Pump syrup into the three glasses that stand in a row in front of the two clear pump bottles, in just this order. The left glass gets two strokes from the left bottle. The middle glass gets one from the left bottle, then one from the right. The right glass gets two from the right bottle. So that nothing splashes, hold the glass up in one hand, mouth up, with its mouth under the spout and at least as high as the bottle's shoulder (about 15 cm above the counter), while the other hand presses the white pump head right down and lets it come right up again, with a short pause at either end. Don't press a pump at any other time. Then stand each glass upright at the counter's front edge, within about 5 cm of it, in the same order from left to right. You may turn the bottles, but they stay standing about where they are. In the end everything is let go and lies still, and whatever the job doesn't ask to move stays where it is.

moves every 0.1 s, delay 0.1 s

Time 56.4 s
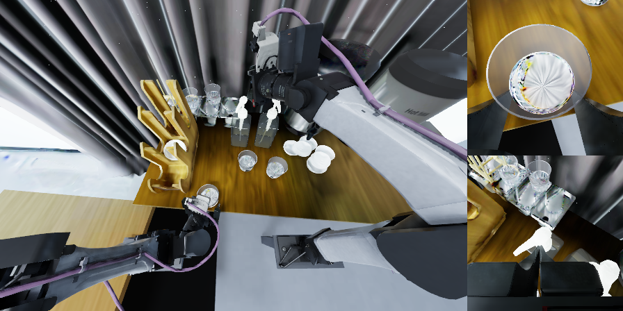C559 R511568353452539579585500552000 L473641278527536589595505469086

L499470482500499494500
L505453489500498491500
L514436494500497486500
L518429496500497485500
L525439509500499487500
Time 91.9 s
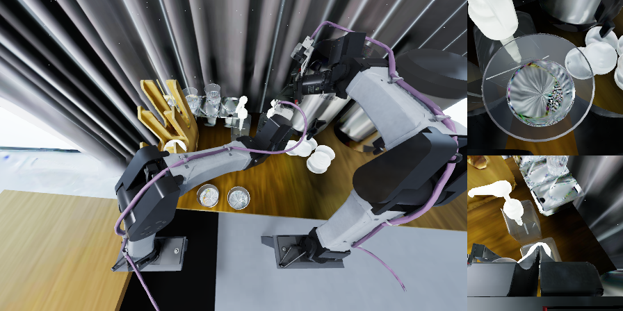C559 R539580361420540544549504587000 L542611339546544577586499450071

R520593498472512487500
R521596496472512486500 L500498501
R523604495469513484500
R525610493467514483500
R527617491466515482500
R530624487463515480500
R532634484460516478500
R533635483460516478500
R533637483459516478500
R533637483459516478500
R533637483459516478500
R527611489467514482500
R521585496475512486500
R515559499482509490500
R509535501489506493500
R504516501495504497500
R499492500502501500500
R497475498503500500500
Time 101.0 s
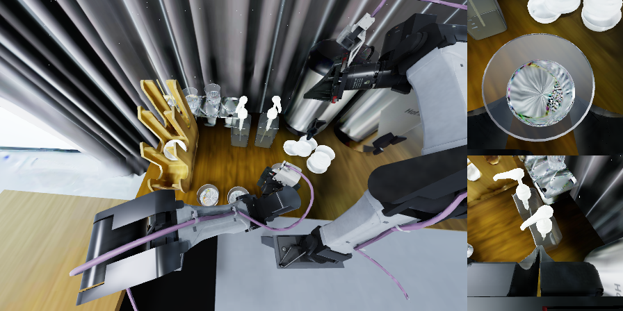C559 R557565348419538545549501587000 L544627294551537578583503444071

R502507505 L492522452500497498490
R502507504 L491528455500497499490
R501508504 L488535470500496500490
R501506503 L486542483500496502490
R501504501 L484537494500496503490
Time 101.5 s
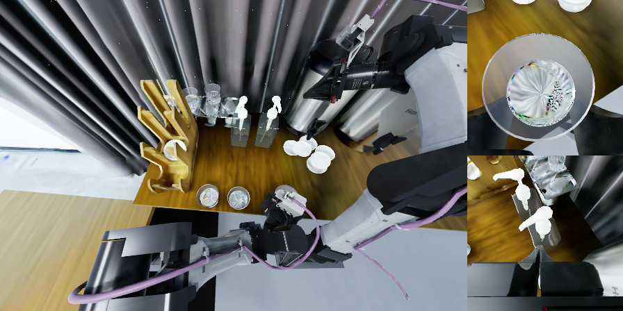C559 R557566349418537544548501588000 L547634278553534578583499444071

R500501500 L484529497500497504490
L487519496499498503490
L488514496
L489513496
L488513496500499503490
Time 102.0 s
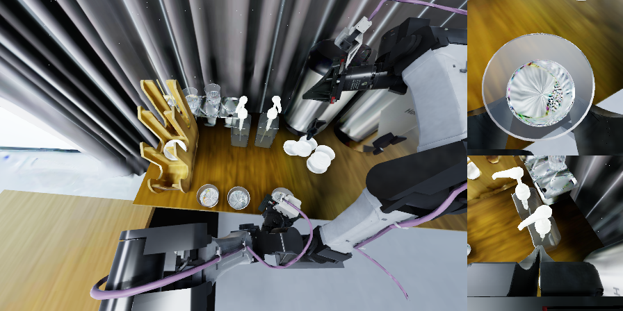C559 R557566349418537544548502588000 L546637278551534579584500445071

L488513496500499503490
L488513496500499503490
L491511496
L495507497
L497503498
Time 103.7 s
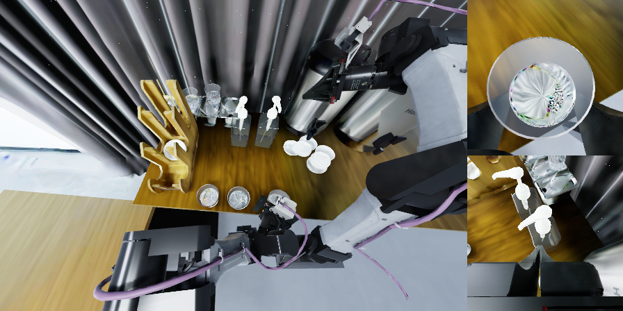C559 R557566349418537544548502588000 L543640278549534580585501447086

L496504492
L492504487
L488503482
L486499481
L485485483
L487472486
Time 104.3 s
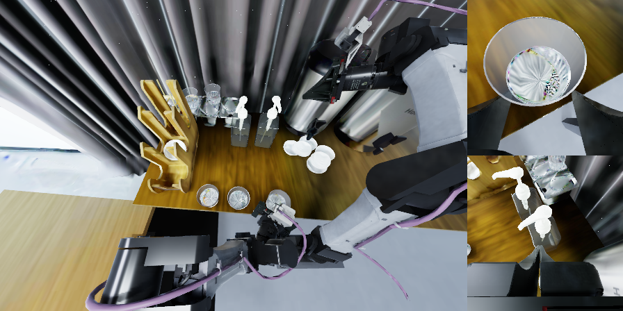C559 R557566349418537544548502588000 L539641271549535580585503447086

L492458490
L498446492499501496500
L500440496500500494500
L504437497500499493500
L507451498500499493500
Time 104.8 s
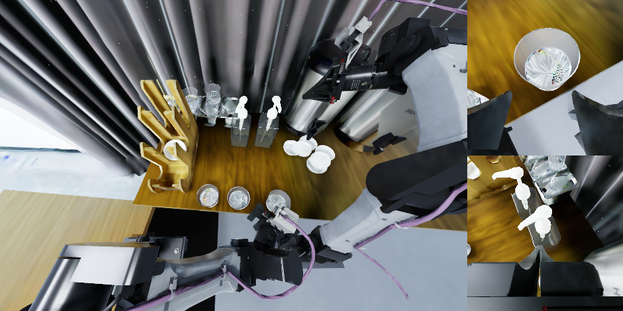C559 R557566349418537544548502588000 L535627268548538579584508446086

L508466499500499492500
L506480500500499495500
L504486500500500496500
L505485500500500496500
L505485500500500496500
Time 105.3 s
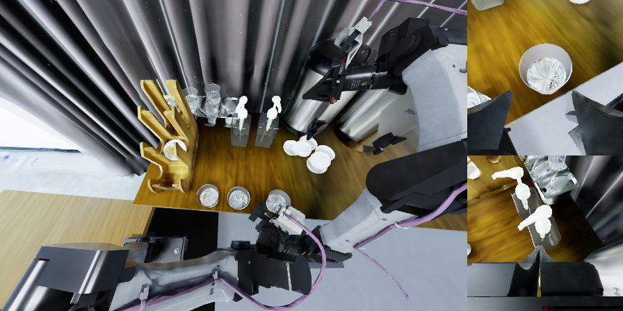C559 R557566349418537544548502588000 L536622268548537579584505446086

L505485500500500496500
L504487501500500496500
L501493501
hold
hold
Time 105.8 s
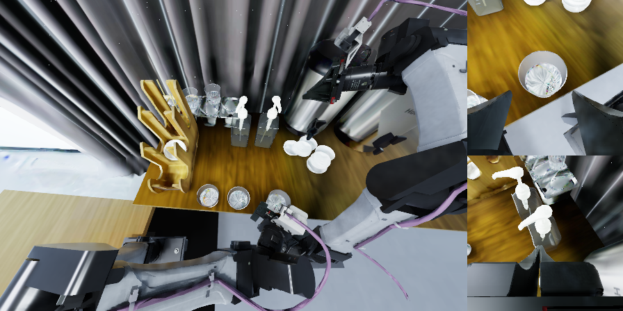C559 R557567349418537544548502588000 L537618268550535579584502446086

hold
hold
hold
hold
hold
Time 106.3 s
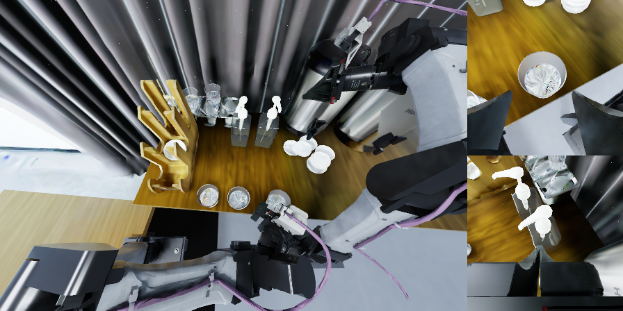C559 R557567349418537544548502588000 L537618268550535579584501446086

hold
hold
hold
hold
hold
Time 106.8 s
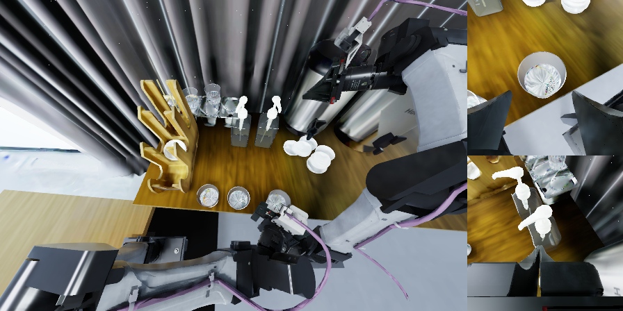C559 R557567349418537544548502588000 L537618268550535579584501446086

hold
hold
hold
hold
hold
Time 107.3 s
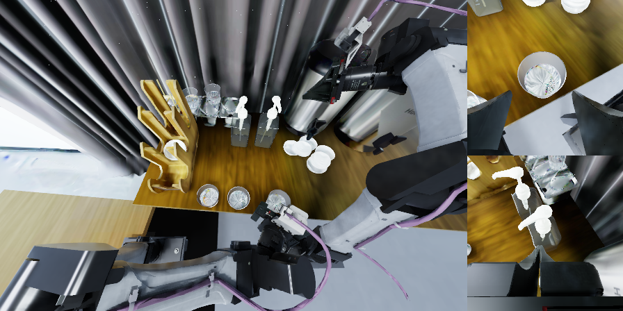C559 R557567349418537544548502588000 L537618268550535579584501446086

done
